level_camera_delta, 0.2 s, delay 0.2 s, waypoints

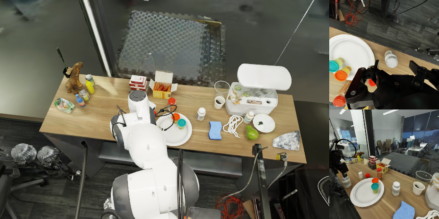R -117 1086 522, -1 100 -1, -98 -2 -21, 83. Camera 1198, 0 85 52, 100 0 0

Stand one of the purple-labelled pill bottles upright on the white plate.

R501504515502501500500
